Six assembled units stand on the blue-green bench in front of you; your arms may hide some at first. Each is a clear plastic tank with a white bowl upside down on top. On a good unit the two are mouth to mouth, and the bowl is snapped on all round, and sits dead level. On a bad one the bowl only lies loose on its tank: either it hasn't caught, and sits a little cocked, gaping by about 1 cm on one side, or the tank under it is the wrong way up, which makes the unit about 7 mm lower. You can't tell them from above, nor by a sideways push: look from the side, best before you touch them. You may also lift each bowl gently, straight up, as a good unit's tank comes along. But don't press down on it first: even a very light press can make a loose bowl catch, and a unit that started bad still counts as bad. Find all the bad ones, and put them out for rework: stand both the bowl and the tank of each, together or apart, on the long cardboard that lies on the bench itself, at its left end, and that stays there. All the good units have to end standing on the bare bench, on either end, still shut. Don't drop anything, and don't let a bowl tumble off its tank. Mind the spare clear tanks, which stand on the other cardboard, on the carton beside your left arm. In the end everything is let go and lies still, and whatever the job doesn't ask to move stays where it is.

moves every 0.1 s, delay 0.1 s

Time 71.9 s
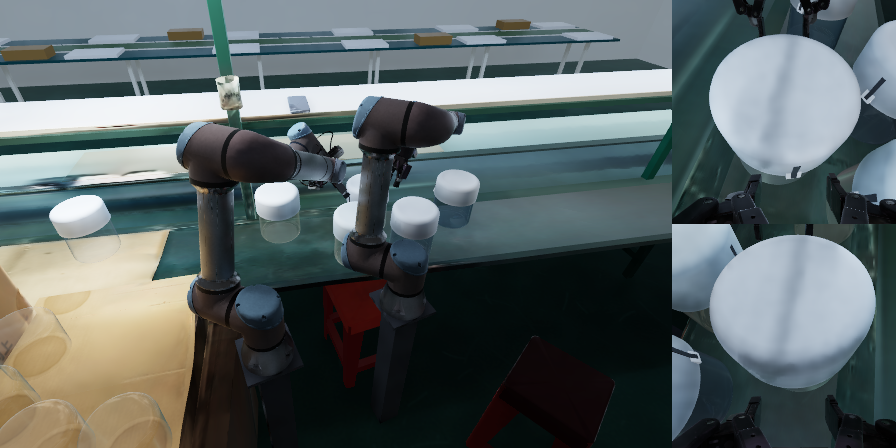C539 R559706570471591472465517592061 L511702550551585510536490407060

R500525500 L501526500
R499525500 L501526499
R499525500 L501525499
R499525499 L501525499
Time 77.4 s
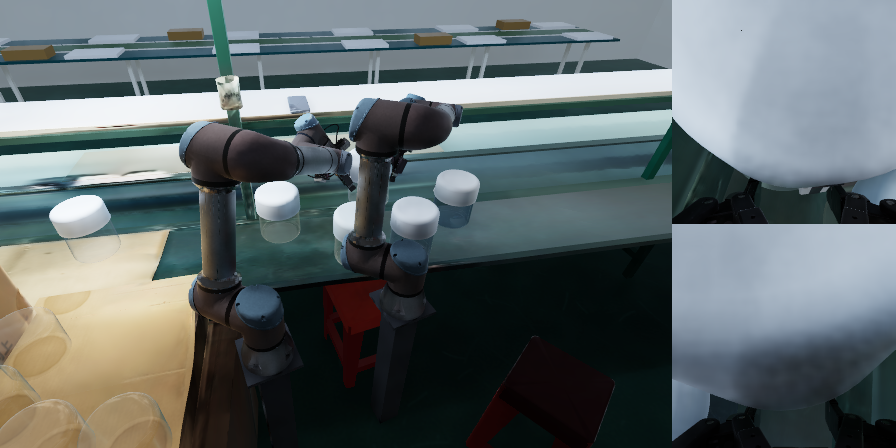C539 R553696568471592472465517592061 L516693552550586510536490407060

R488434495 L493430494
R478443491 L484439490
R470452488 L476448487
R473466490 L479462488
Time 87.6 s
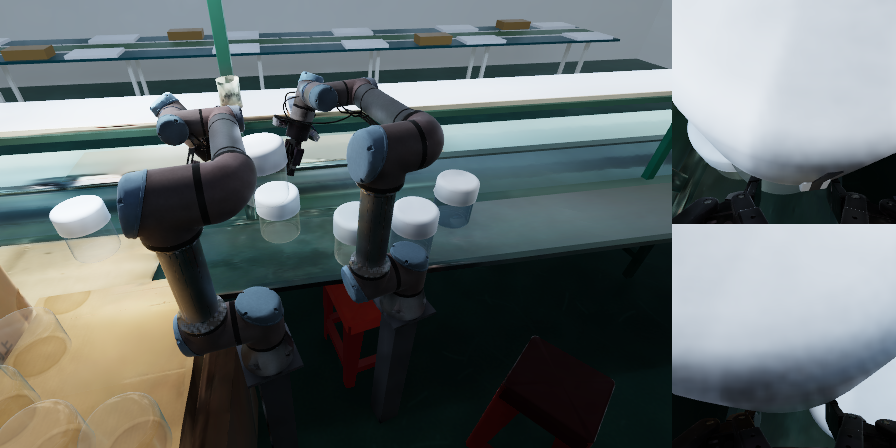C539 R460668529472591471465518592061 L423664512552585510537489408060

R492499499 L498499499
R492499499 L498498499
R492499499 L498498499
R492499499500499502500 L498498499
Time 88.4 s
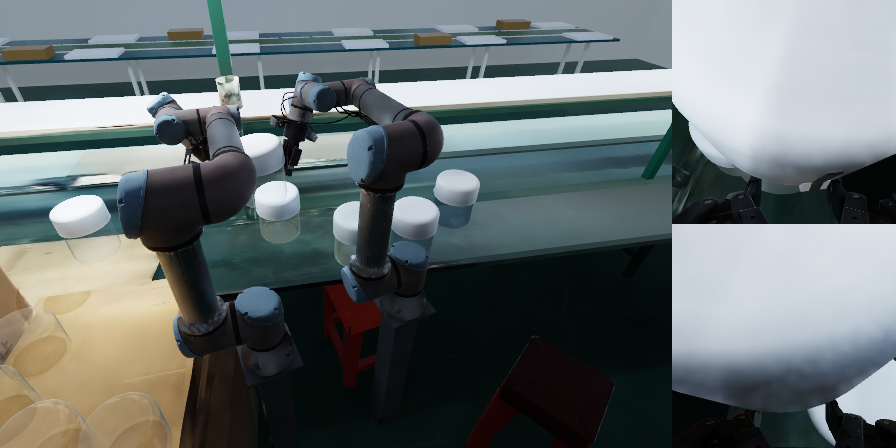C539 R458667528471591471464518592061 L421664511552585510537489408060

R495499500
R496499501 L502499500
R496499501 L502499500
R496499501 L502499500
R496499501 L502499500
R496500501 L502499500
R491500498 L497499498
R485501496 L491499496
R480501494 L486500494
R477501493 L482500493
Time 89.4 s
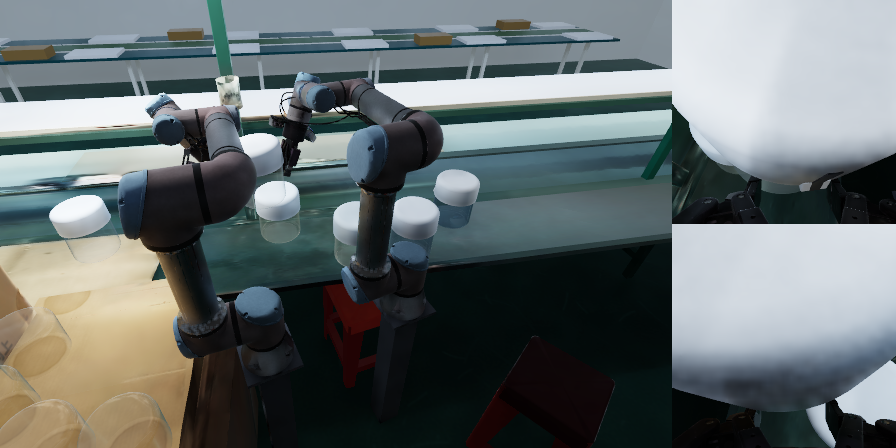C539 R457668527471591471464517592061 L419665510552585510537489408060

R475501493 L480500492501500498500
R474501492 L480501491
R474502492 L479501491
R474502492 L479501491
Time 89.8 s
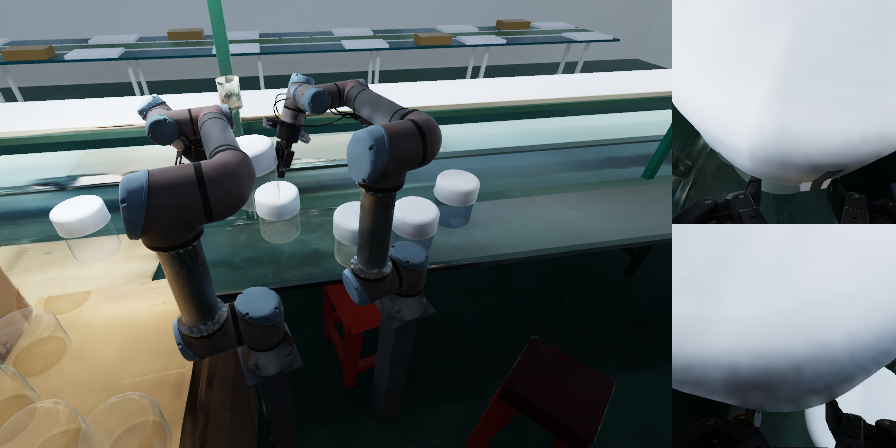C539 R451668526471591471464517592061 L414665508553584510537489408060

R479502494 L485500493
R479502495 L485501494
R479503495 L484502494
R477504494 L483503493
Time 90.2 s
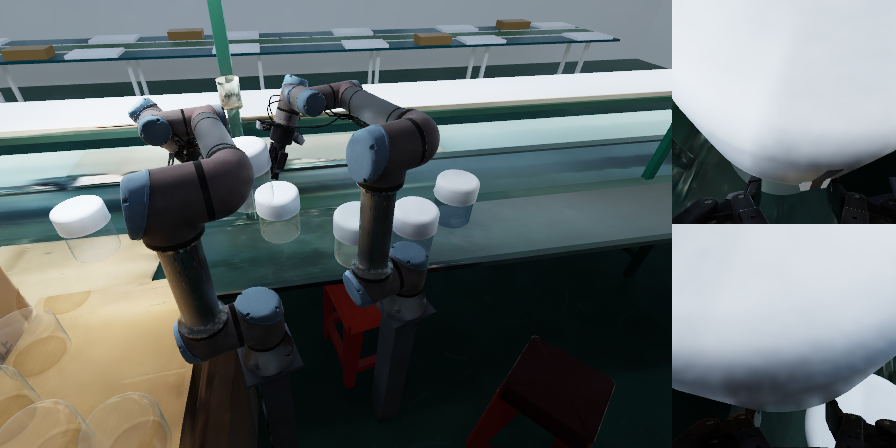C539 R447668524471591471464517592061 L410665507553584511537489408060

R475505494 L481504493
R475506493 L480505493
R474506493 L479505492
R474506493 L479505492
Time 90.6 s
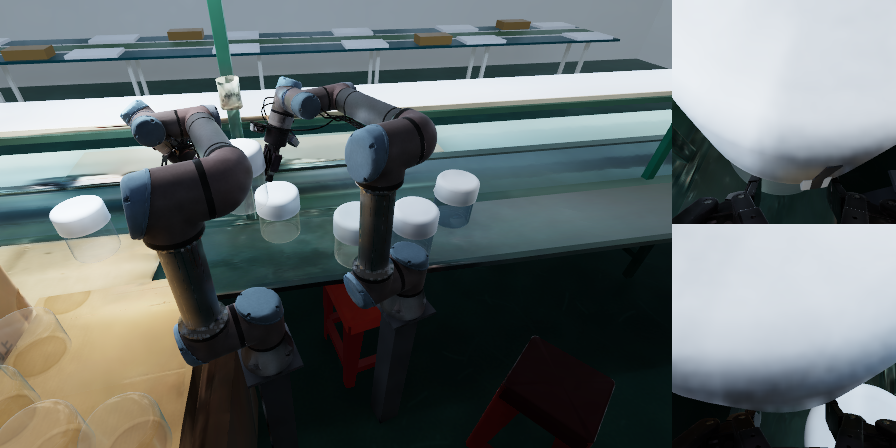C539 R442670522471591471464517592061 L405667505553584511537489408060

R474506493 L479506492500499499500
R474507494 L480507493
R474508495 L480508493
R474509495 L480508493
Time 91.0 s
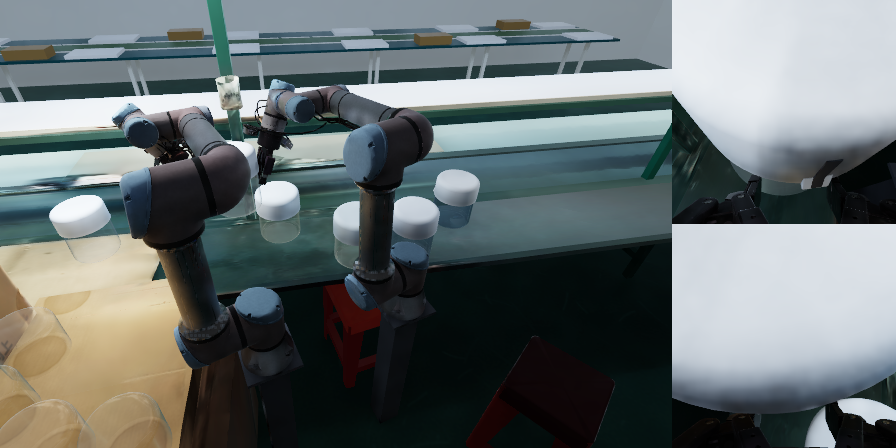C539 R436671520471591471464517592061 L399668503553584511537489408060

R474509495 L480509494
R474509495 L480509494
R474510495500499502500 L480509494500500498500
R474510495 L480509494
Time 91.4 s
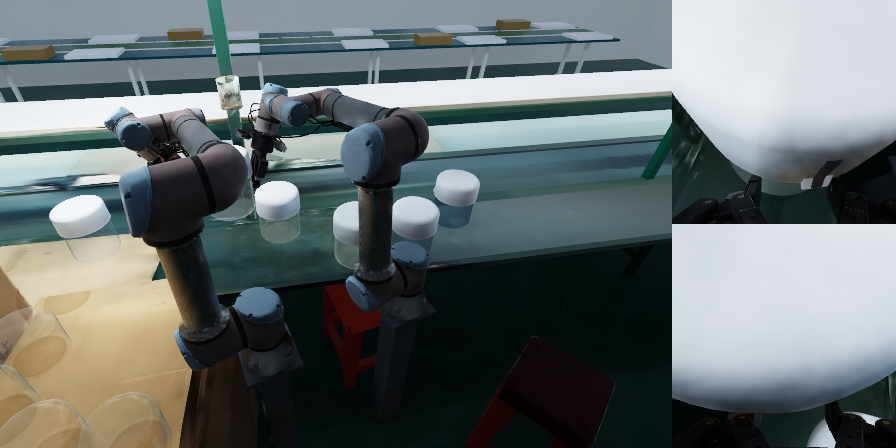C539 R431674519471591471464517592061 L394671502553584511538488408060

R474510495 L480509493
R475510495 L480509494
R475510495 L480510494
R475510495 L480510494
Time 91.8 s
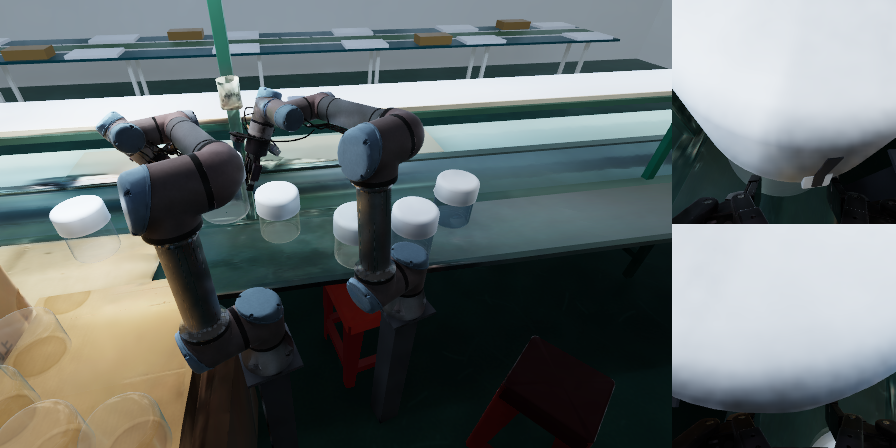C539 R426676518470591471463517591061 L389673500554583511538488408060

R475510495 L480510494501499499500
R475510495 L480510494
R475511495 L480510494
R475511495 L480510494
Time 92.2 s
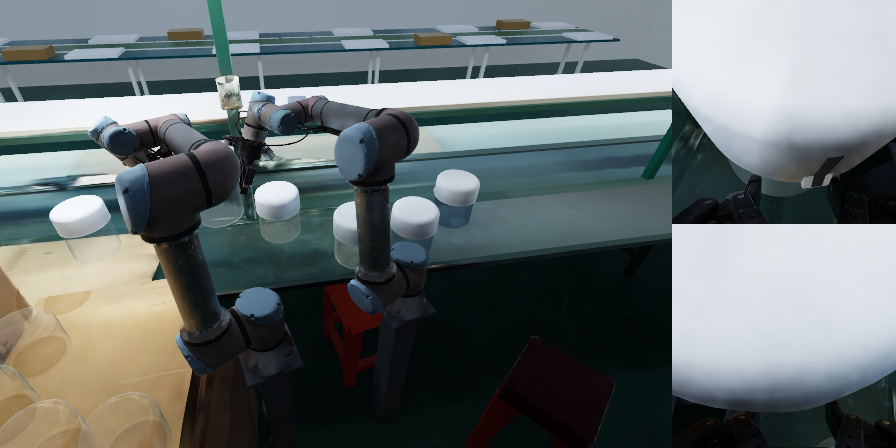C539 R420679517470591471463517591061 L384675499554583512538488408060

R475511495 L480511494
R480508496 L485508496
R480508496 L485508496
R479508496 L485508496
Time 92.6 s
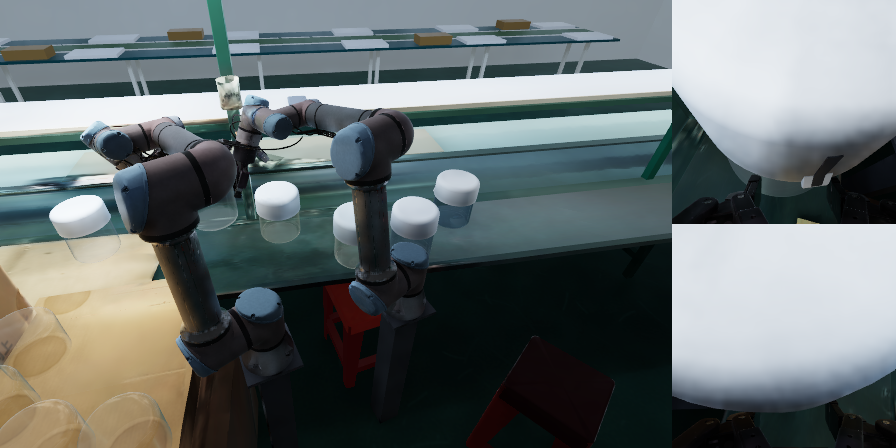C539 R416681515470591471463517591061 L379678498554583512538488408060

R478509496500499501500 L483509495500500498500
R476510496 L482510495
R476510495 L481510494
R475511495 L481510494
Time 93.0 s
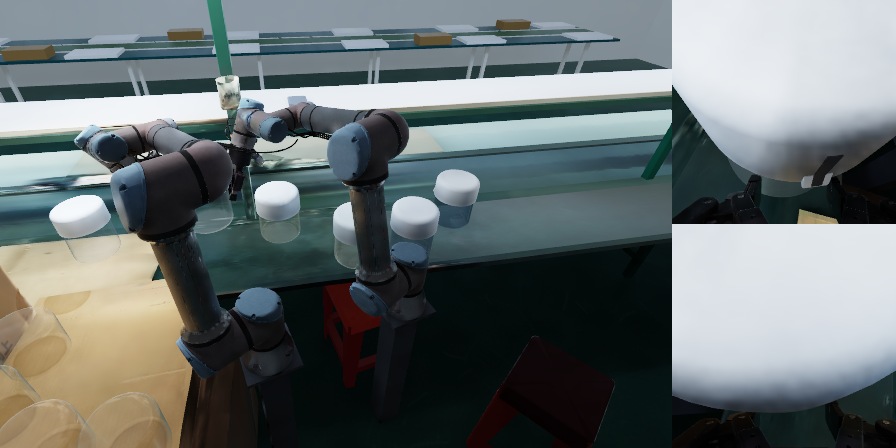C539 R411683514470591471463517591061 L374680497555583512538488408060

R475511495 L481510494
R475511495 L481510494
R480508496 L486508495
R480508496 L486508495
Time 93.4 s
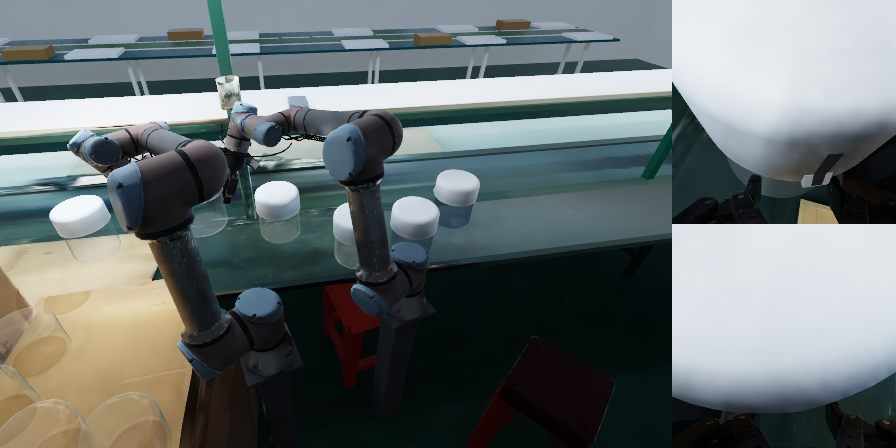C539 R406686513470591471462517591061 L369683495555582512538488409060

R480508496 L485508495501499499500
R478509496 L484509495
R476510496500499501500 L482510495
R475510496 L481510495
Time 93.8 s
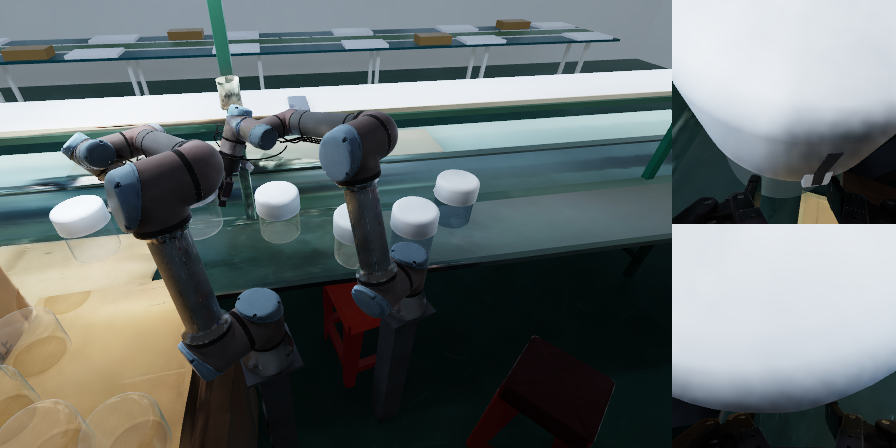C539 R402688512470591471462517591061 L365685494555582513539488409060

R475510495 L481511495
R475511495 L480511494
R475511495 L480511494500500498500
R480508496 L485508496
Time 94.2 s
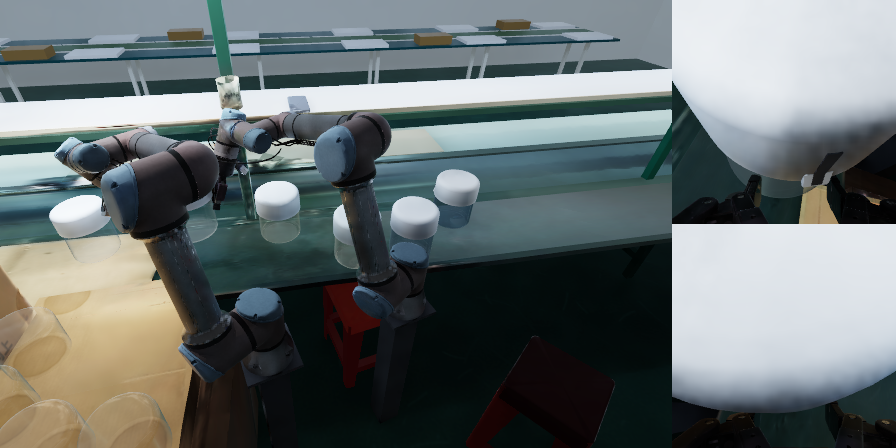C539 R397691511471591470462517591061 L360687493556582513539488409060

R480508496 L486508495
R480508496 L485508495
R478509496500499502500 L484509495
R477510496 L482510494
